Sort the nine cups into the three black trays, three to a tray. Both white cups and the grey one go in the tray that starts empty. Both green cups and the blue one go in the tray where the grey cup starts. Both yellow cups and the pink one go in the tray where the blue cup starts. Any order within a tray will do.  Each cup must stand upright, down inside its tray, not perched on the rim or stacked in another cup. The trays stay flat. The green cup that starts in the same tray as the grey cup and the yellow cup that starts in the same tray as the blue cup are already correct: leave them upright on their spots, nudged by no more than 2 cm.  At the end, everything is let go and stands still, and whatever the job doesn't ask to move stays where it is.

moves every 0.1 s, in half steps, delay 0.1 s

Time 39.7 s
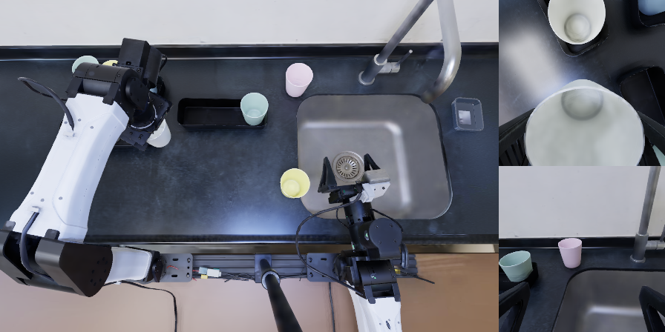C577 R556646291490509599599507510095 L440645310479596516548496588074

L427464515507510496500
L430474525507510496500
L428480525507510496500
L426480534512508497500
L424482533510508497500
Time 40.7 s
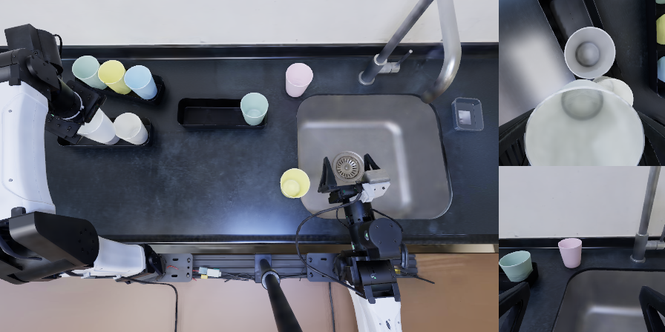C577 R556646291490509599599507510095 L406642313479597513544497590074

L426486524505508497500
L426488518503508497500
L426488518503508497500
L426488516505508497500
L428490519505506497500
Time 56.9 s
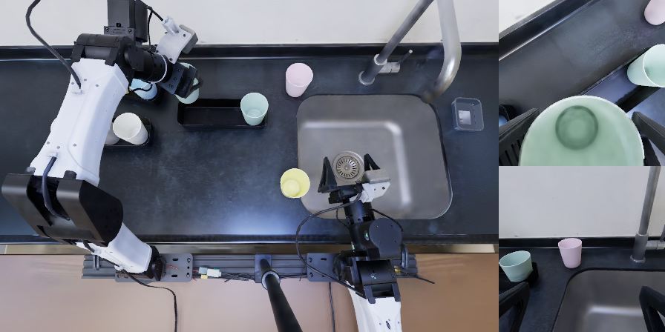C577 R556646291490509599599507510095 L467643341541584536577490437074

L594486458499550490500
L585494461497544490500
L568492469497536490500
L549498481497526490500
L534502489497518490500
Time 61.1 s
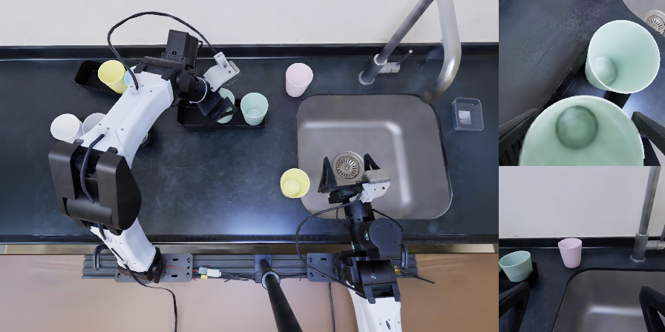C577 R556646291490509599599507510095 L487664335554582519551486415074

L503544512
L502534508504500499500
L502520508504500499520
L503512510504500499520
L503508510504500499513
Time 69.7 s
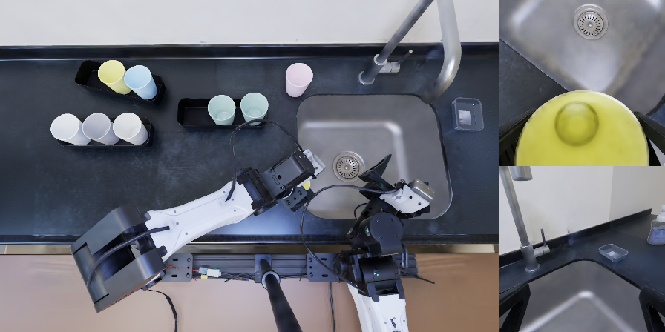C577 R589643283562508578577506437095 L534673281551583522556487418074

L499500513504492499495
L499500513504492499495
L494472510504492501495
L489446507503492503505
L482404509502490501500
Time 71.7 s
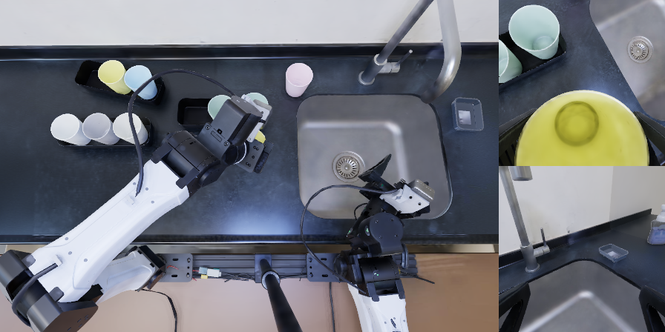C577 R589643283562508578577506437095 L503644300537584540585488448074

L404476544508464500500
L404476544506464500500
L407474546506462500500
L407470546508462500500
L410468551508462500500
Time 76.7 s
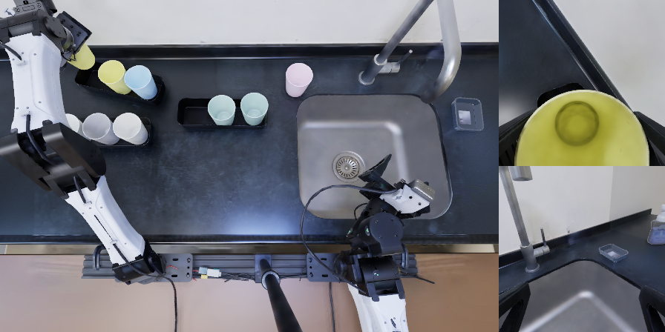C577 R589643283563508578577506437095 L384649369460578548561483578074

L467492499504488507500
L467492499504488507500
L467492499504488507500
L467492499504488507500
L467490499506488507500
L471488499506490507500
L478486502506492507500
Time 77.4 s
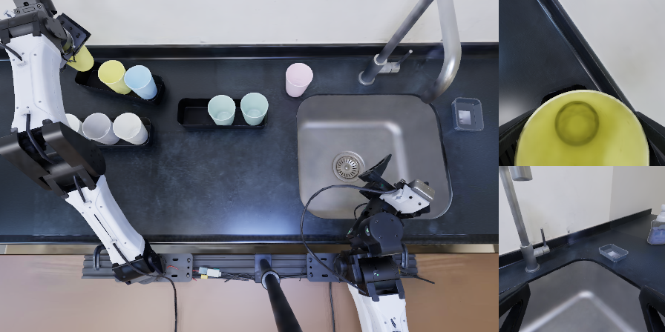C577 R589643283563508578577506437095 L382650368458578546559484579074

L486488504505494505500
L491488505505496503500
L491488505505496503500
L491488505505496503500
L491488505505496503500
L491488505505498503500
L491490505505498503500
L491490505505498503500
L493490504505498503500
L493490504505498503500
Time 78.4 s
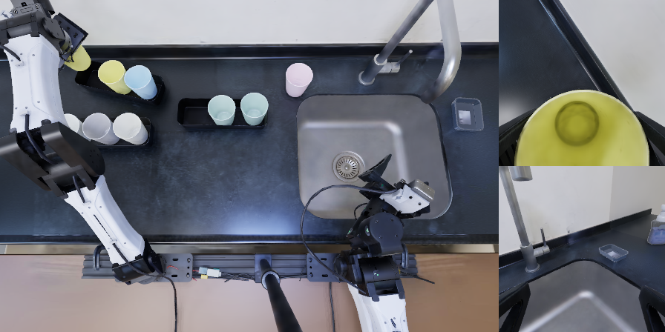C577 R589643283563508578577506437095 L380649368457577546558484580074

L493490504
L492490502
L492490502
L492490502
L492492502
L491512506501498502500
L490536509498498501500
L489564511493498498500
L489584511489498497500
L490588509489498497500
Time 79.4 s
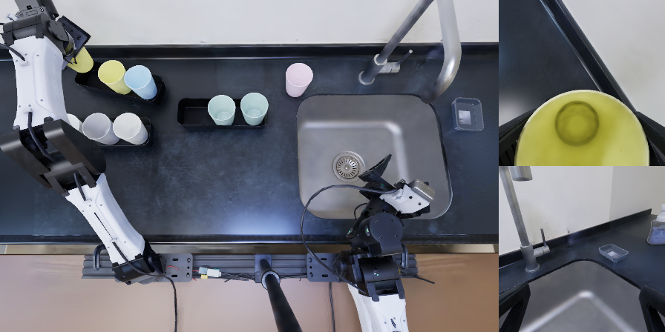C577 R589643283563508578577506437095 L380655369457579545558486581074

L489578511491498498500
L489556511
L489544511
L491532506502498501500
L494534500
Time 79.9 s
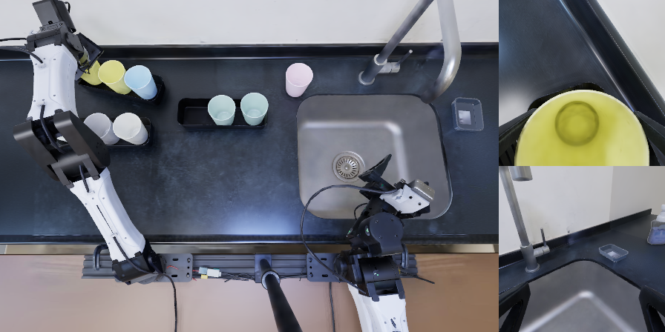C577 R589643283563508578577506437095 L379670371459582539557490581074

L493526498500498500520
L495522495498498501520
L493510498500498500513
L495510497
L495510497
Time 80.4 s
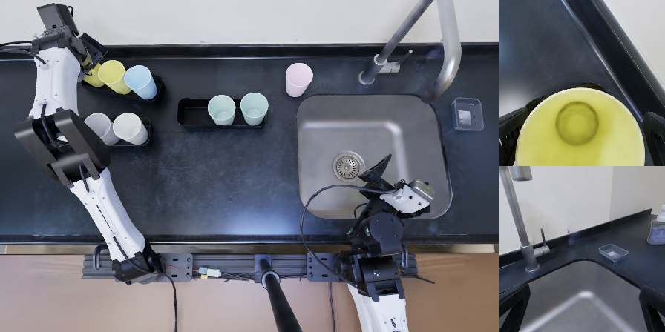C577 R589643283563508578577506437095 L379672371459582539557489581093

L495510495
L495484491
L496458485496498499500
L498410478502498499500
L503368474509498502500
L528372459505500497500
L551360449504502493500
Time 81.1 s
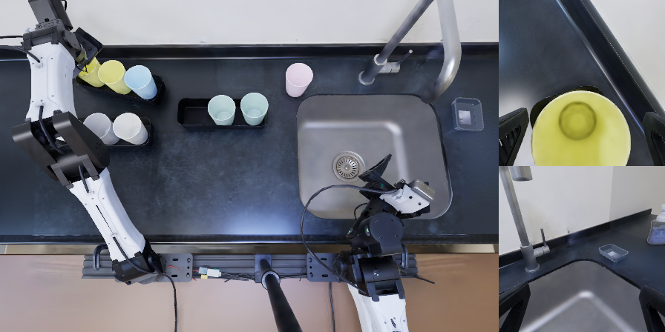C577 R589643283563508578577506437095 L379666370459582539557490582093

L545374461507502494500
L563392463504504491500
L581418464498506486500
L601436461493508481500
L608436457492508479500
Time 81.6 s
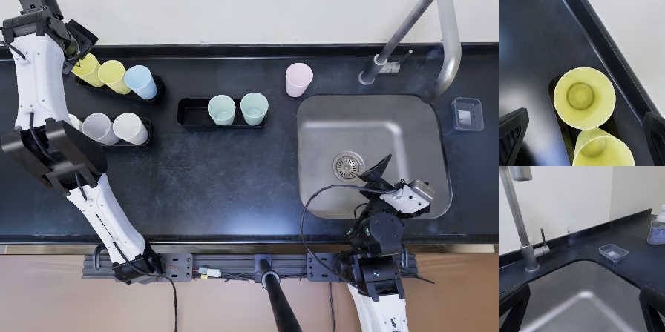C577 R589643283563508578577506437095 L386655364462585537556489582093

L607432453495506481500
L603428450495506481500
L601432452497506480500
L601442452495504481500
L600462455493504483500
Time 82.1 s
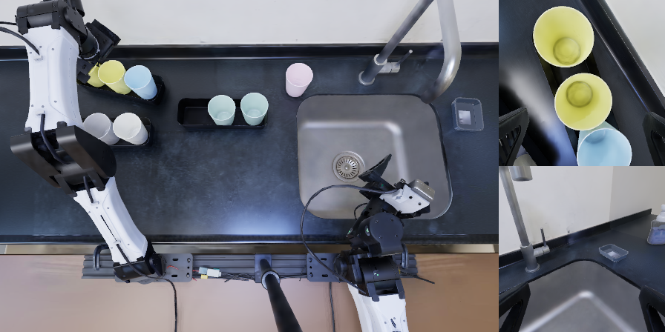C577 R589643283563508578577506437095 L404651360473590533559489580093

L596474458492506486500
L573478462493504489500
L544492472495502491500
L523500479496500493500
L517506485
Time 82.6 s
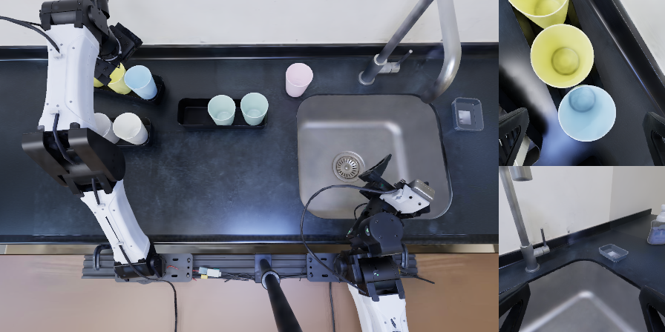C577 R589643283563508578577506437095 L417653357479593529561489579093

L513500494
L512504497
L512502499
L511500501
L511500501
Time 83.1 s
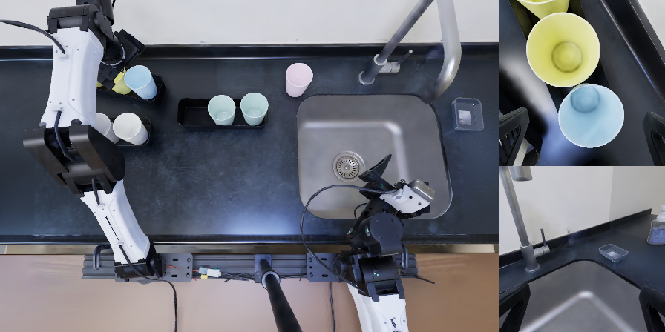C577 R589643283563508578577506437095 L417657357479594528560490579093

L510504499
L512508497
L512504497
L511500495
L511498493
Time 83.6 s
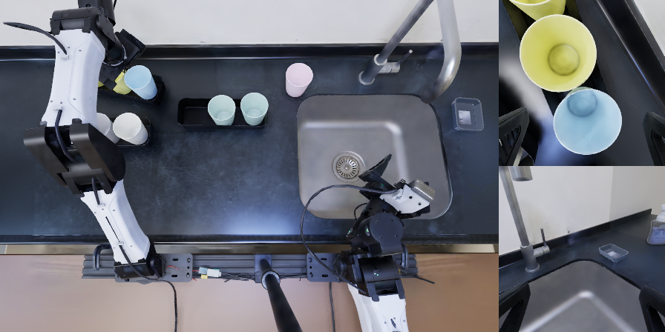C577 R589643283563508578577506437095 L417658358479593529560489579093

L513500493
L512498491
L512498491
L512498491
L512498491
L512498491
L512498491
L512498491
L511496493
L509492495
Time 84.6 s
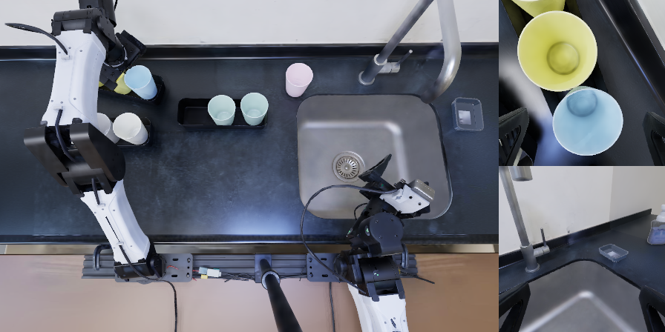C577 R589643283563508578577506437095 L417659358480594528560489579093

L507490496
L507488496
L507488496
L505486497
L505486497
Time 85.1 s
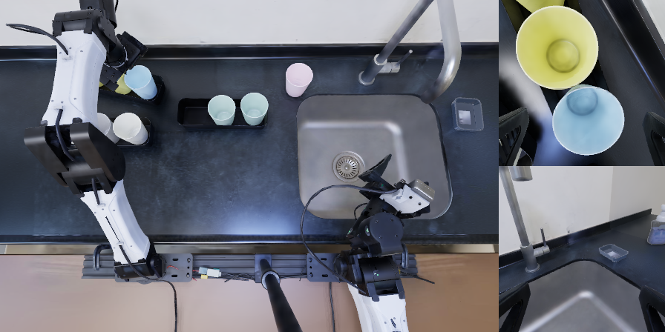C577 R589643283563508578577506437095 L418660358481594528560489579093

L505486497
L505486497
L506486498
L506484498
L504484499
L501484498
L501484498
L501484498
L506500507504500501500
L510514514507500502500
L512532515507500502500
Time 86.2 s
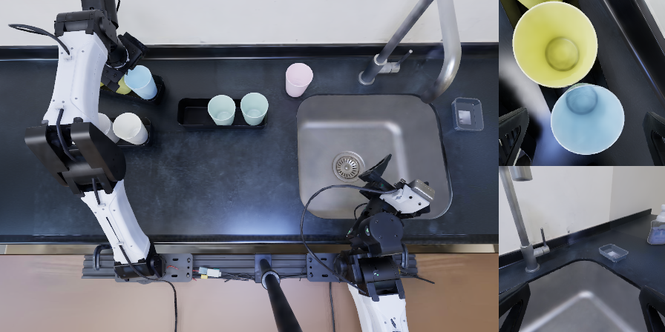C577 R589643283563508578577506437095 L418661358481594528560489579093

L510540516507500502500
L504534514507500502500
L498528515507498502500
L497518511507498502500
L498514509
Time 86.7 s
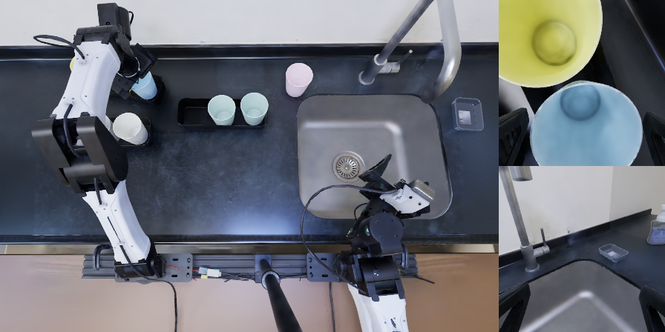C577 R589643283563508578577506437095 L421671358482595527560489579093

L497510505503500503495
L498498507503500503495
L498490509505500503490
L498490507503500503490
L498490507503500503490
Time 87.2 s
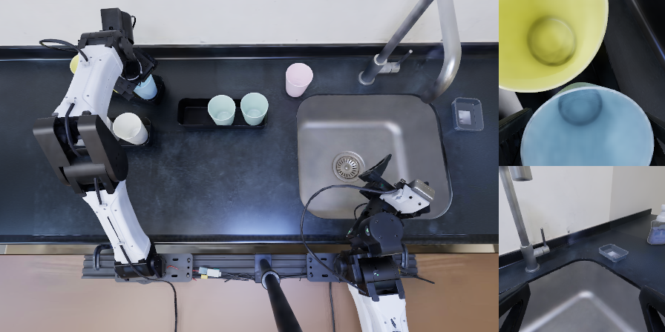C577 R589643283563508578577506437095 L421674358482594527560489579083

L497490505503500503490
L495490505503500503490
L495490505503500503490
L495492505503500503495
L495490505503500503495
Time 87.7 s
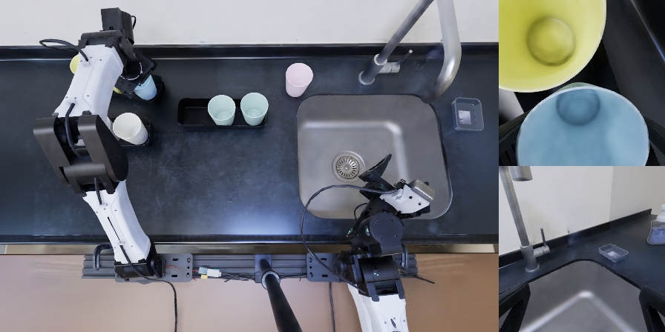C577 R589643283563508578577506437095 L421674358482594527560489579074

L497472497499500502495
L496452486494500502505
L499416482494498502500
L503390479494498502500
L515368471499494502500
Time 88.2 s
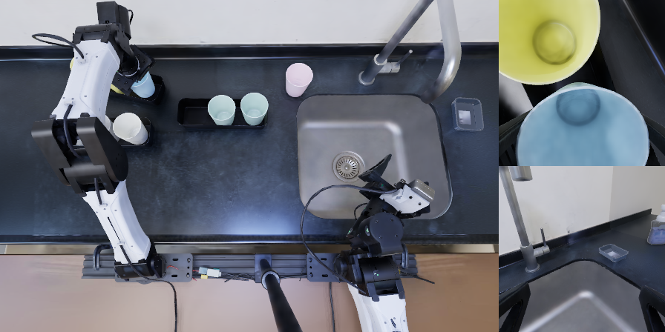C577 R589643283563508578577506437095 L421667358482595527560489579074

L527358460501492502500
L542378447501492504500
L547388442503492503500
L549420435499490504500
L548438438497488505500
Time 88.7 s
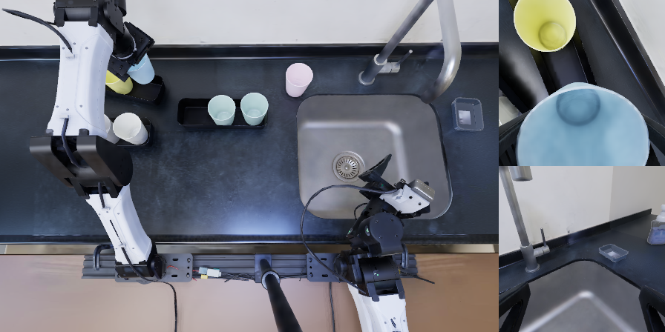C577 R589643283563508578577506437095 L430646355482594530559485580074

L547456444498488507500
L549472443498488507500
L550482445500488506500
L549480450503488505500
L547476452505488505500
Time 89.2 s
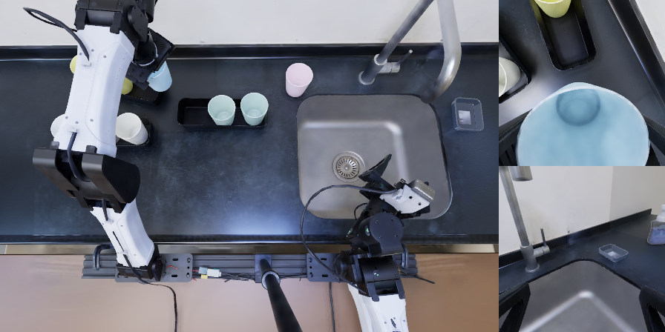C577 R589643283563508578577506437095 L444642345482594528556487582074

L548474456507488504500
L549480460508490506500
L545486465508492506500
L529488476508492506500
L510500491506492507500
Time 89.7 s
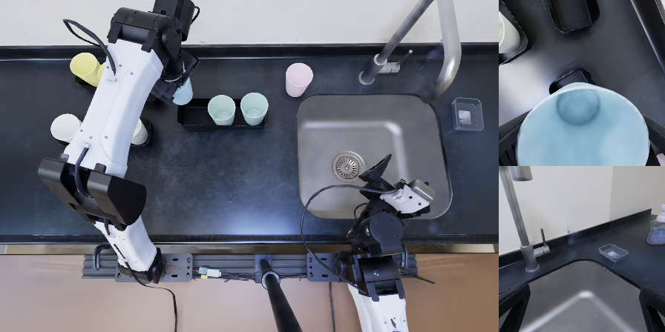C577 R589643283563508578577506437095 L457642337481594527555487583074

L497506503506494507500
L491510506504494507500
L493510506504496507500
L496508507504498507500
L495512505502498508500
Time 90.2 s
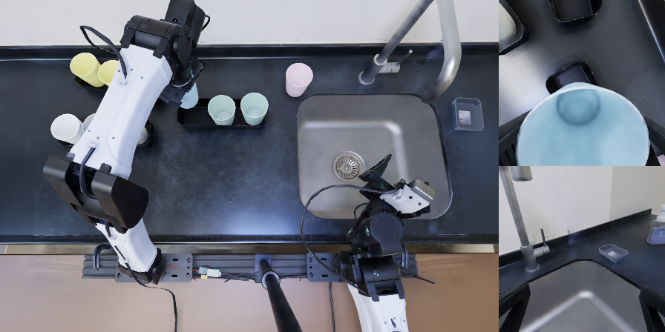C577 R589643283563508578577506437095 L459646336481594527553487584074

L496512507500498508500
L494514508500498508500
L494518508498498509500
L493520506498498509500
L491520505496498509500
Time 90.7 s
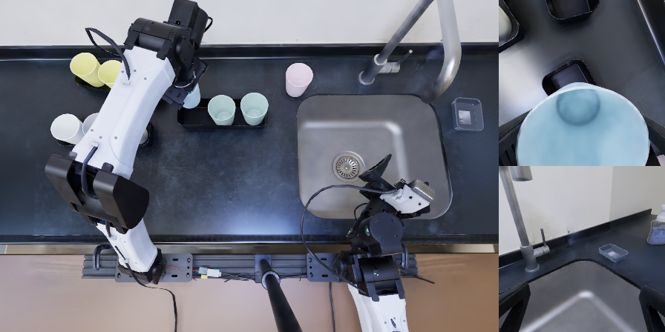C577 R589643283563508578577506437095 L460646337481594528553486584074

L490518503496498509500
L490518503496500509500
L490518503496500509500
L490516503496500509500
L490516503496498509500
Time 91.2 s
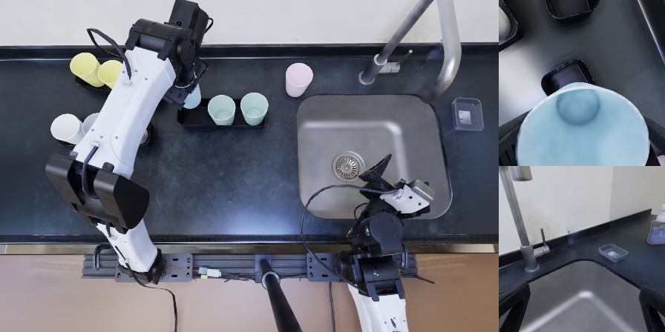C577 R589643283563508578577506437095 L460647337481594528553486584074

L490514503496498509500
L490514503496500509500
L490514503496500509500
L490514503496500509500
L490514503496500509500
L490514503496500509500
L490516503496498507500
L494514502498500507500
L496508501
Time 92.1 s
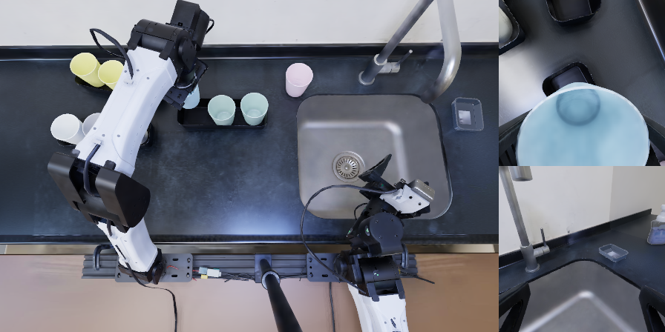C577 R589643283563508578577506437095 L460648337479594527553488584074

hold
hold
hold
hold
hold
hold
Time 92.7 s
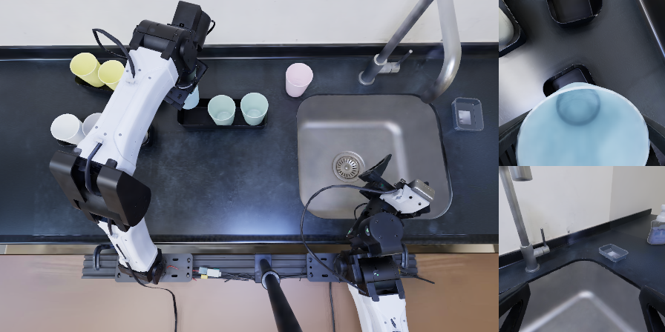C577 R589643283563508578577506437095 L459649337477593527553488584074

hold
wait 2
L504520507504500499500
L510540514507500496500
L510560514507500496500
L510562516509500495500
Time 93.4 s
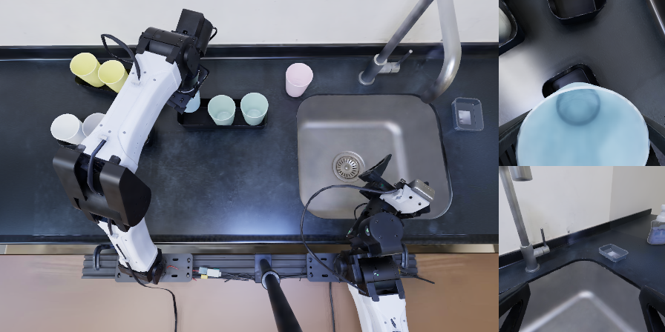C577 R589643283563508578577506437095 L459655337476594526553490584074

L508558516511500495500
L506556515511500495500
L506546513509500495500
L506538513507500496500
L505526511505500497500
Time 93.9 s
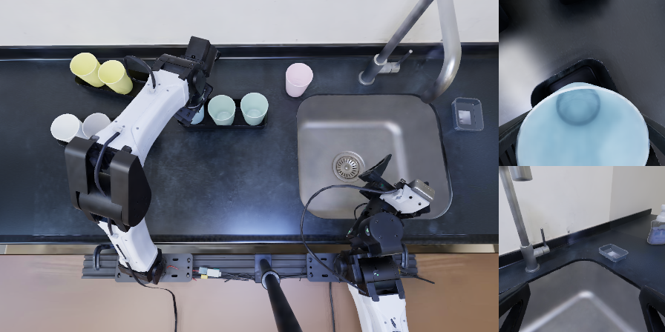C577 R589643283563508578577506437095 L459670336476594525553491584074

L502524506
L501518504502500499520
L501512502500500500520
L502504506500500500513
L501502504
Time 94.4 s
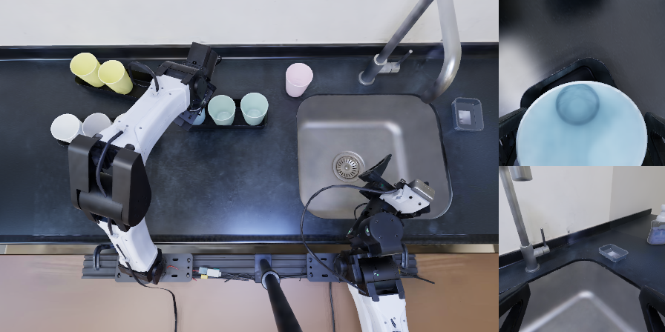C577 R589643283563508578577506437095 L460673336477594527553489584093

L502502501
hold
L498468494
L494438485498500499500
L491396482
L489354480
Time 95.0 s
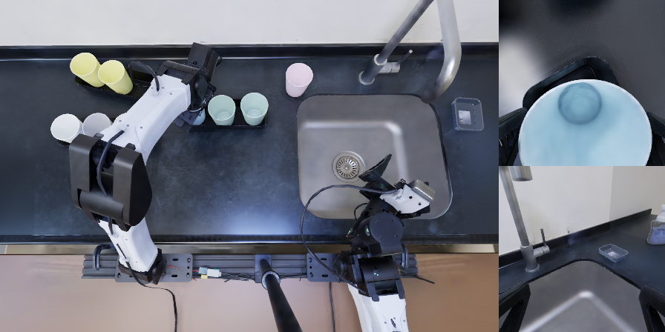C577 R589643283563508578577506437095 L459673335476594525553491584093

L511348493508510500500
L529360499511518501500
L552398507511528503500
L564430516511534503500
L566450524514536505500
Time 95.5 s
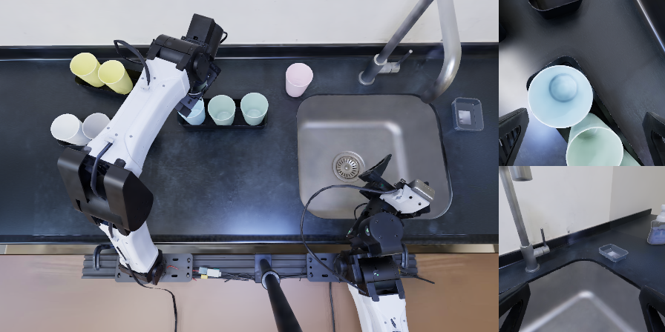C577 R589643283563508578577506437095 L466653339479592534561485578093

L566464530514538507500
L571474535514542507500
L580476543518544506500
L585476546520548505500
L588472549522550506500
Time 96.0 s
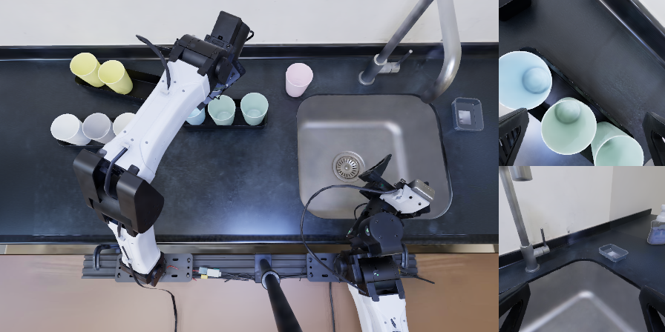C577 R589643283563508578577506437095 L480650341485589543579484559093

L588470549524552506500
L588468551524552504500
L588468549524552504500
L591468548523554502500
L595468545523554502500
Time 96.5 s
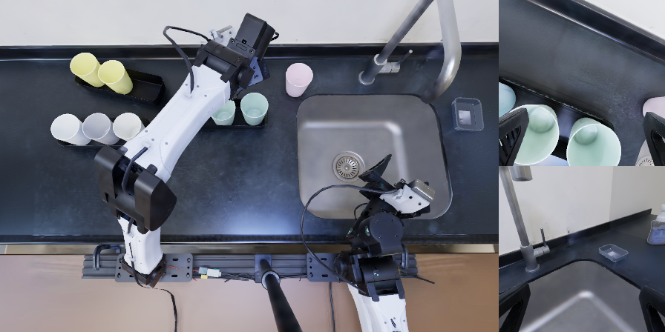C577 R589643283563508578577506437095 L495649347495584554594486530093

L601470544523556500500
L603468543523556500500
L604468541522558498500
L604468541520558499500
L605468538520558499500
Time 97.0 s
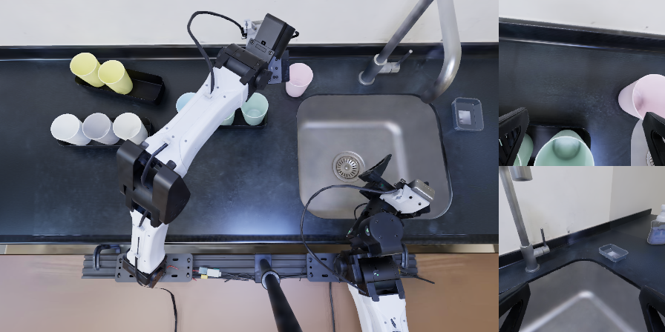C577 R589643283563508578577506437095 L510649352509579560600490498093

L605468536520554497500
L601472531518552497500
L603464537525548491500
L602458541532544487500
L595478539529538486500
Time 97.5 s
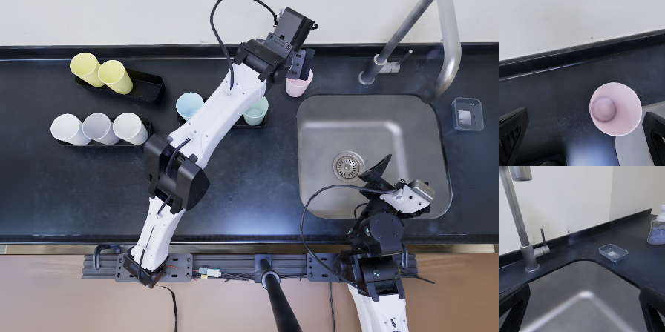C577 R589643283563508578577506437095 L526648359524574563595495470093

L589490538529534484500
L570490531523526486500
L552496523515518488500
L538498519510512489500
L533502516507510488500
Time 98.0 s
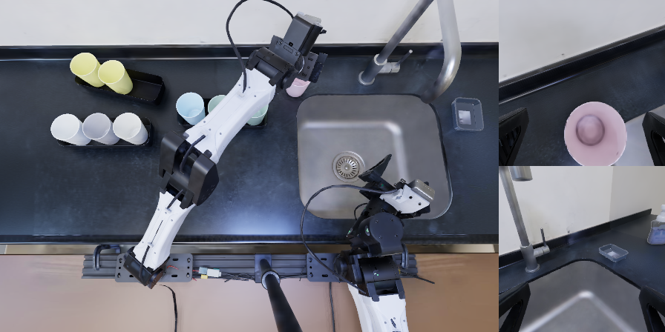C577 R589643283563508578577506437095 L535653363532569565591497458093

L531502515505510488500
L528496513507508488500
L528496511507508488500
L526498512505508488500
L525506508504508491500
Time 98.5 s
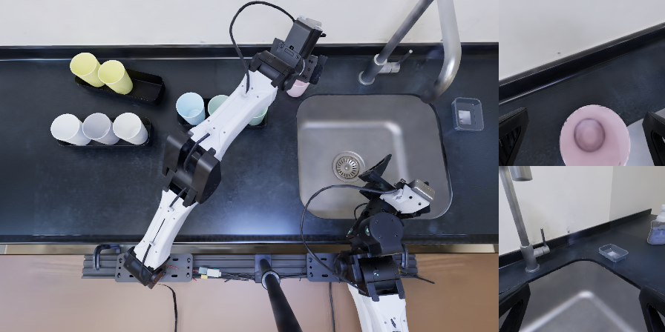C577 R589643283563508578577506437095 L536656364533568565590497457093

L523510508502508491500
L522510506502508491500
L522506506502508491500
L522500506502508491500
L522496506504508491500
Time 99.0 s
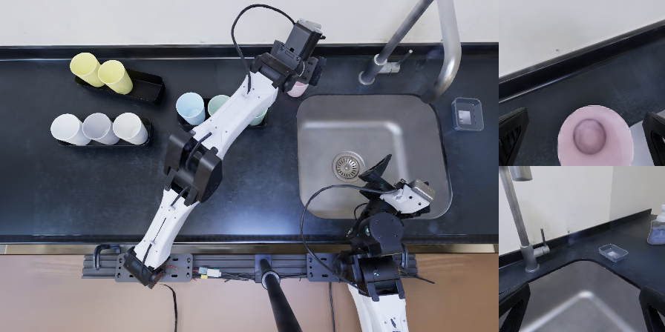C577 R589643283563508578577506437095 L537659364533569565590497457093

L522492506504508491500
L522486506504508491500
L522486506504508491500
L522486506503508489500
L522482506505508488500
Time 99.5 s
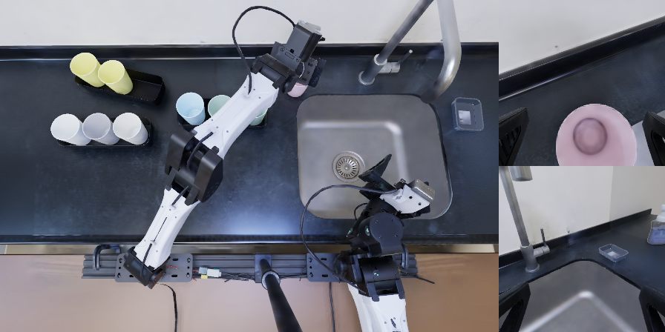C577 R589643283563508578577506437095 L537661364532570564590498457093

L522480506505508488500
L520480507505508488500
L520480505505508488500
L520480505505508488500
L520480505506508490500
L520478505505508488500
L520476507505508488500
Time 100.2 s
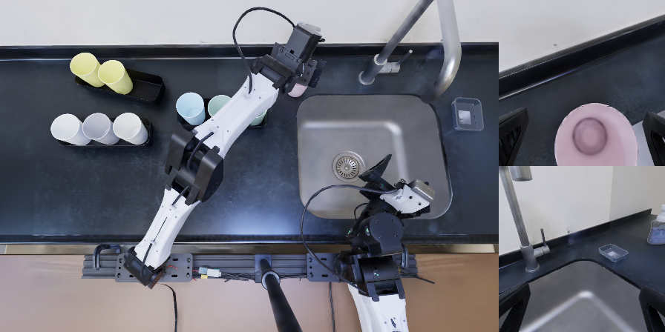C577 R589643283563508578577506437095 L537661364533570564590498457093

L520476505505506488500
L520476505505506488500
L520476505505506488500
L520476505505508488500
L520476505505506488500
L518478506504506491500
L516480504504506493500
L516480504504506493500
L516480504504506493500
L516480504504506493500
L519496501502506493500
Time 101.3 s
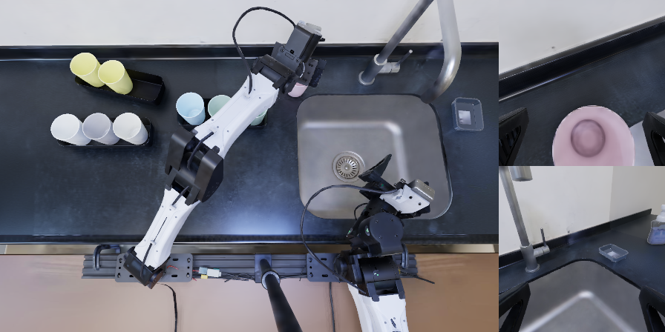C577 R589643283563508578577506437095 L538661364534569564590497456093

L523512500501504496500
L520532499498502499500
L518552497494502502500
L513556501494502502500
L507548504496500501500
